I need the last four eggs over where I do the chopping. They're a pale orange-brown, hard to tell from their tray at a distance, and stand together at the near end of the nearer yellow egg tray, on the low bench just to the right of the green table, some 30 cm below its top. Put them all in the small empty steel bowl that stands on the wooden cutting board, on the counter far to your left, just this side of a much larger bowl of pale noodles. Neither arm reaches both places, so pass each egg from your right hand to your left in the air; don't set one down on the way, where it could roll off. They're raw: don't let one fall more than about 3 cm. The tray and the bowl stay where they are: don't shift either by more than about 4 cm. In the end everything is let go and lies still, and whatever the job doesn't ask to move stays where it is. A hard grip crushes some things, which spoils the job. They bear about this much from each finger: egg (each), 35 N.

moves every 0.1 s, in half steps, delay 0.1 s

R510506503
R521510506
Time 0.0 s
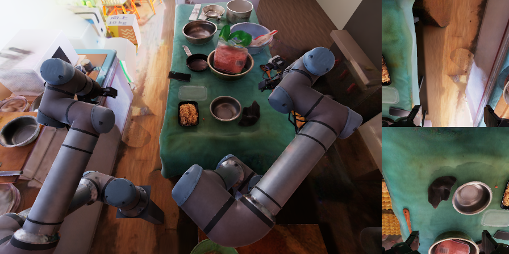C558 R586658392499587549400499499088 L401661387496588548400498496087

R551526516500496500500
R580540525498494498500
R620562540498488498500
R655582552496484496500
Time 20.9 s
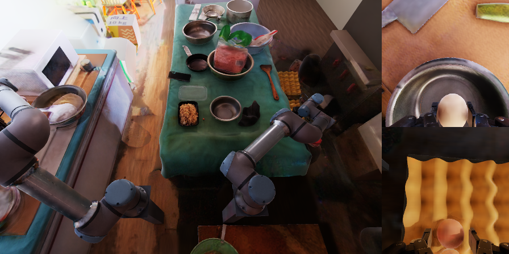C558 R709836472490599510496490599056 L251720375501600500428500569042

R498516502 L497564494
R498508502 L498542498
L500524498
R500500500500500500469 L500514500500500500514
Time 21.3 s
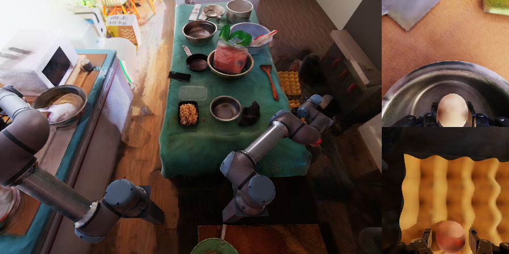C558 R709839472490599510496490599056 L250729374501600500428500569042

R500498500500500500469 L500508500500500500511
R502498500500500500469 L500504500500500500511
L500504500500500500511
R502498500500500500477 L502502500500500500510
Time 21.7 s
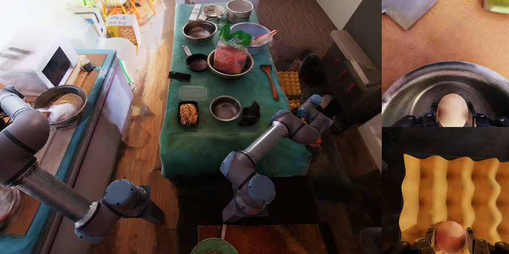C558 R709839472490599510496490599043 L250729374500600500428500569055

R502500500500500500483
R500500498500500500483
R500502498500500500483
hold
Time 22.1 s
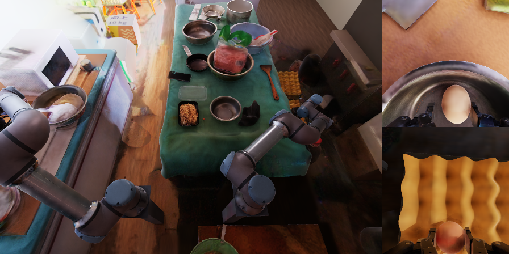C558 R709839472490599510496490599043 L250730373501600500428500569053

hold
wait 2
R502486500 L500486500
R502474498 L500474500
R502440496 L502438500
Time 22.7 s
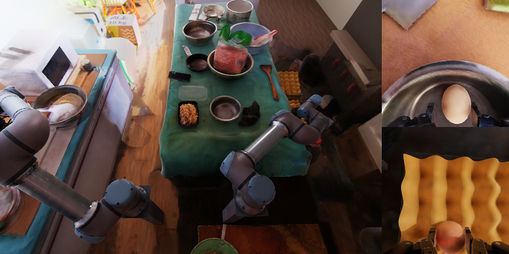C558 R709839472490599510496490599043 L250730373501600500428500569053

R504406496 L504406502
R507352495 L522360502500502500500
R505312493 L542322505500504498500
R502282486502494502490 L587318510503506494500
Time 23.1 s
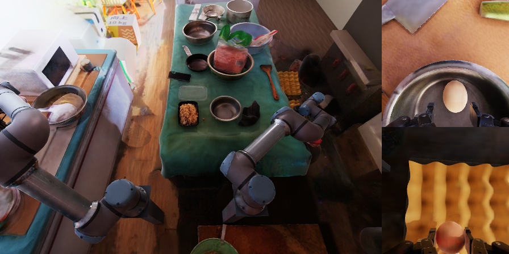C558 R709830471490599509496490599043 L251720374501600500428501569053

R498262482506490505490 L627324517505508491500
R491254475509484509490 L672360526506510487500
R483250470513480512490 L702392533508512483500
R472252465514476516490 L725430538508514481506
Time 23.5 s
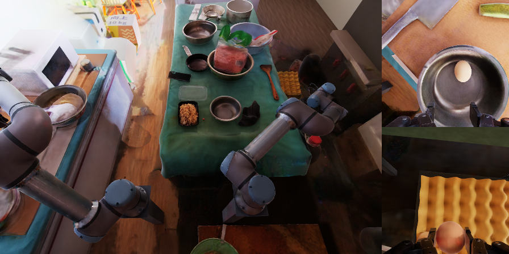C558 R708800469487598511492488599043 L267698376505600502430502572053

R462254459516472516490 L737456541508516479506
R447258454518468518490 L742474546511516477506
R433262448520466520490 L744484548511518475506
R414270442522464521490 L746492550511518473500
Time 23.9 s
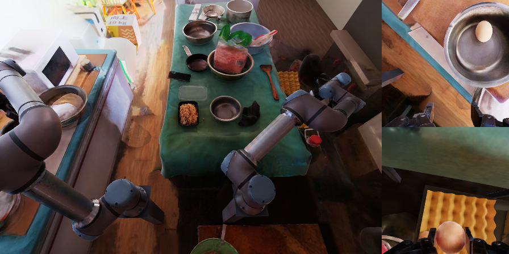C558 R703772464478596515481480596043 L296692382514599505436505576059

R399278436524462523490 L746494552511520471500
R377292432524460523490 L746496552513520471500
R359306428525460525490 L745496554513522471500
R339324427525458525490 L745498554514522469500
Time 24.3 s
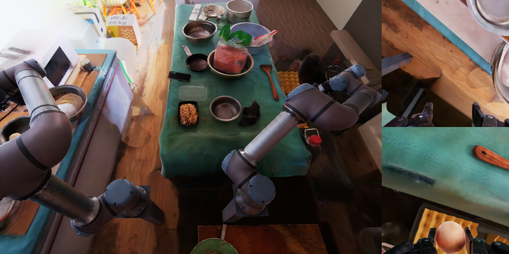C558 R691746456466592519469469590043 L325691388526596508443508582059

R323338425525456527490 L745498554514522469500
R309356428527456527490 L745498554514522467500
R299370429527454527490 L745498554514522467500
R288386432527454527490 L747498554514524467500
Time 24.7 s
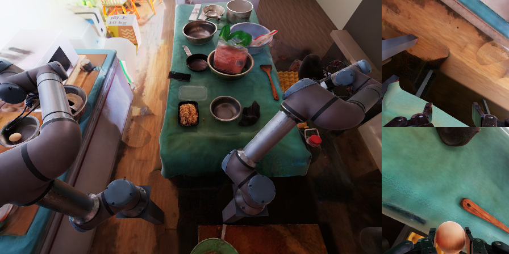C558 R672730449454586521459458581043 L351691394537592511451510586059

R280398435527454527490 L747498554514524467500
R271410440529454527490 L748498552514524467500
R267420441529454529490 L746498550514524467500
R265430445529454529490 L746500548514524467500
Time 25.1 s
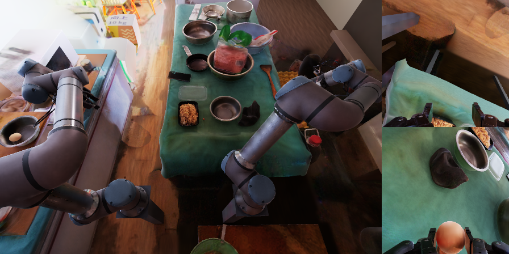C558 R643717440438576520449443564043 L384691402552585512462511592059

R263438447527452529490 L746500548514524467500
R260444450527454527490 L746502546514522467500
R260450452527454527490 L749502544514522469500
R258456454527456527490 L749504542514522469500
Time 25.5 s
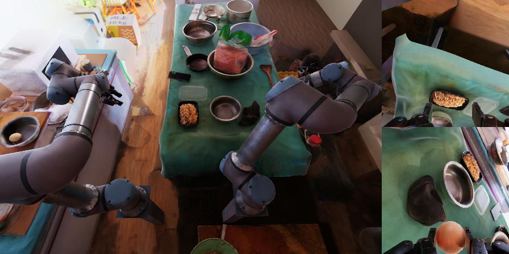C558 R619711435428567515446431549042 L410691407562577511471510595059

R258460454525456525490 L749504541512522469500
R257464456525458525490 L749506537511522471500
R255468458523458525490 L747508536511522471500
R255472460524460523490 L748510532511520473500
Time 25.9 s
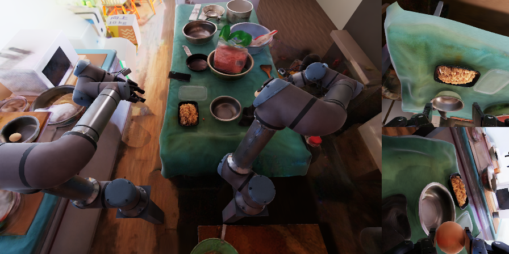C558 R590706429419558508447421531042 L439691413572568509481507598059

R255476462522462523490 L748512530511520473500
R255478464522464521490 L751514527509518475500
R254480466520466520490 L751516523509518477500
R264482467518470518490 L742518518506516479500
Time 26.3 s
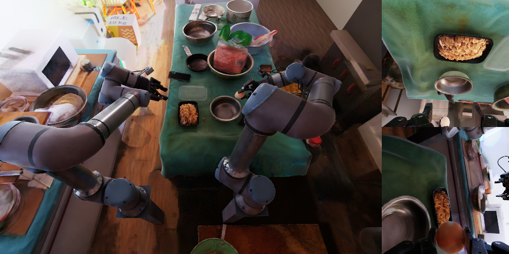C558 R561703425413549499451414515042 L469693417580560506490504599059

R274484470516474516490 L730520514506514481500
R304488474513478514490 L700518511506510485500
R328490476511482511490 L674516508506508487500
R369492481507486509490 L632514505503506490500
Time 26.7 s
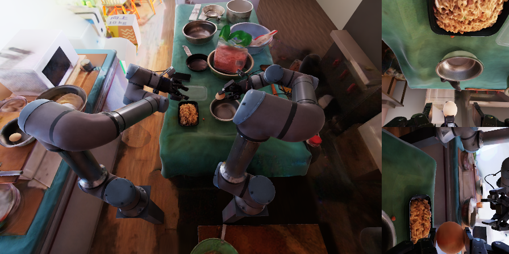C558 R531702422410543491457410503042 L499695420585553503496501600059

R403492487506490505490 L600512503503504494500
R437494491504494502490 L564508503
R462494494 L538506502
R480496498 L520504502
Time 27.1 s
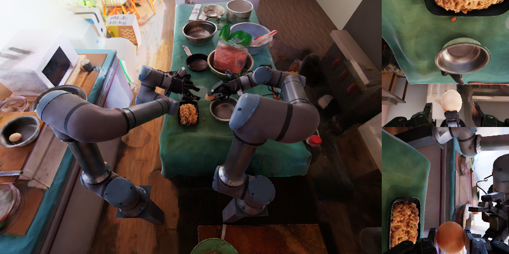C558 R520702420410541488459409500042 L510696420586550502498500600059

R490496499 L510502501
R494496499 L504502500
R496496500
R496496498
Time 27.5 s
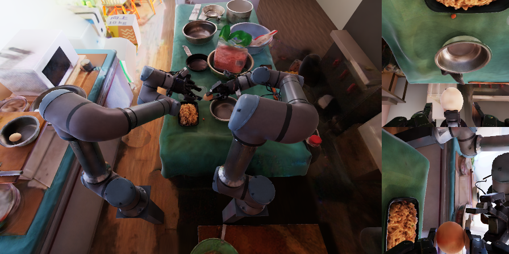C558 R519702420410541488459409500042 L511696420586550502498500600059

R498496498
hold
hold
hold
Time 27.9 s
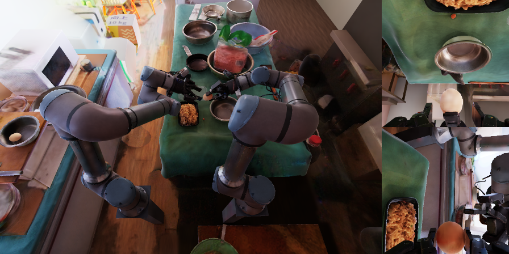C558 R519701420410541488459409499042 L511696420586550502498500600059

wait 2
L508502501
L516506502
L536516502
L552524502
L558528501
L558528501
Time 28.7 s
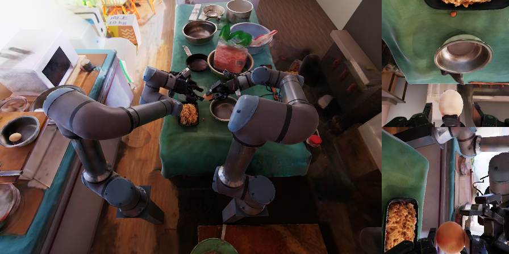C558 R519701420410541488459409499042 L516698420586550502498500600059

L546524499
L536518500
L522512501
L514506500
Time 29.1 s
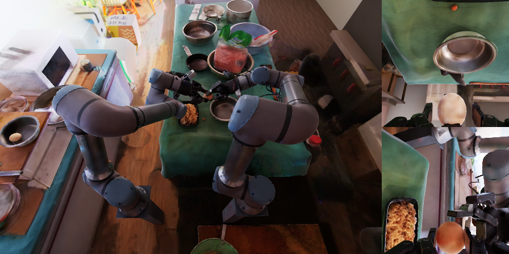C558 R519701420410541488459409499042 L521701420586550502498500600059

L506504501500500500466
L502500500500500500466
L500500500500500500466
hold
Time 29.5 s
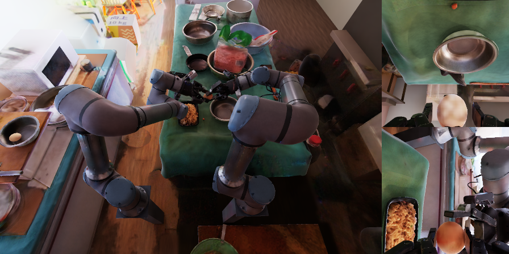C558 R519701420410541488459409499042 L522701420586550502498500600054

L500500500500500500475
L500500500500500500482
L500500500500500500482
R500500500500500500514 L500500500500500500482
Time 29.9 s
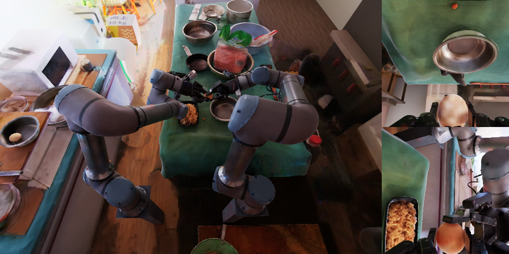C558 R519701420410541489459409499042 L522701420586550502498500600042

R500500500500500500514
R510496501500500500514 L490500499
R520492502500500500514 L478498499
R554482506500500500513 L448496496
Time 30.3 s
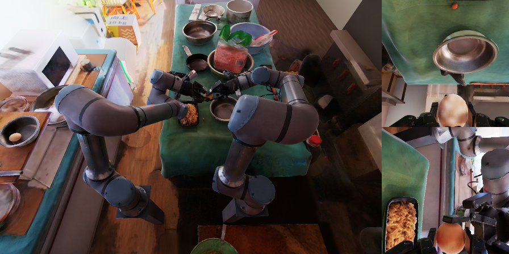C558 R519701420410541488459409499049 L522701420586550502498500600042

R581472511 L418494493
R629464515500500496500 L377492486502504502490
R669460519501500492500 L341490480503506506490
R699464521502500486500 L316490471505508511490
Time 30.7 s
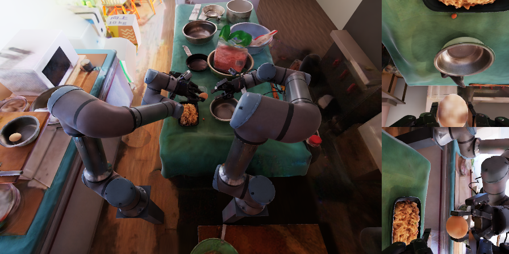C558 R528698421410542488458409499056 L513701420586551502498500600042

R719468521502500480500 L301488465504510515490
R729478520503502476500 L293488460506512517490
R735486521503502474500 L290488456508514519490
R737494521503502472500 L288490452508516519490
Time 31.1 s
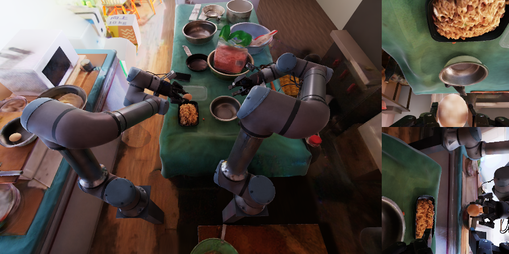C558 R557694424414549489451413499056 L487700416582557499503498600042

R739502519503502470500 L287490447510518521490
R739508519504500466500 L287490445509518523490
R739514519504500464500 L287488445509518525490
R739518519504500462500 L287488443511520525490
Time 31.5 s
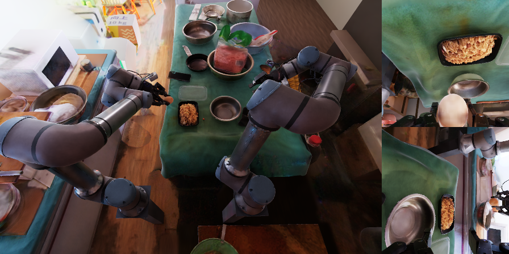C558 R581695426419558490442419498056 L464699411577563496509495599042

R741522519504502462500 L287488441511520527490
R741526519505502460500 L289488442511522527490
R741528519505502460500 L289488442511522529490
R739532521505502460500 L289488442511522529490
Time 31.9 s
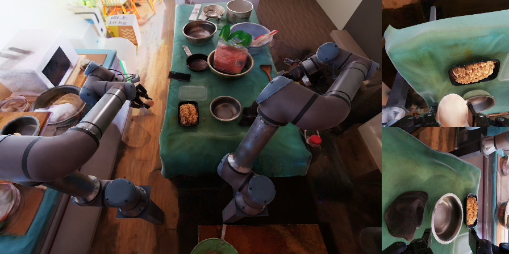C558 R614698429431572492428431497056 L436698404568573493519492598042

R739534521505502458500 L289490442511524529490
R739540523505502458500 L287490441512524532490
R737546523505502458500 L287490441512524532490
R734554527505502458500 L287492441512524532490
